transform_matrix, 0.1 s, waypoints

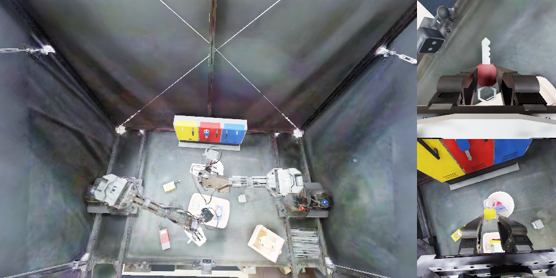R 122 9 188, 51 -2 -86, -25 -96 -12, 27. L -191 65 79, -25 -9 -96, 71 66 -24, 27. Camera -177 9 1139, 44 0 -90, 2 -100 1
right matrix: 0.821 -0.247 0.514 0.122 -0.274 -0.961 -0.023 0.009 0.500 -0.122 -0.857 0.188; gripper: 0.027
left matrix: -0.659 0.711 -0.246 -0.191 0.746 0.660 -0.090 0.065 0.098 -0.243 -0.965 0.079; gripper: 0.027

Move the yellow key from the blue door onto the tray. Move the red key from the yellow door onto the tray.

right matrix: 0.879 -0.238 0.413 0.110 -0.266 -0.964 0.009 0.032 0.396 -0.118 -0.911 0.174; gripper: 0.000
left matrix: -0.683 0.716 -0.145 -0.195 0.713 0.697 0.082 0.052 0.159 -0.048 -0.986 0.050; gripper: 0.000
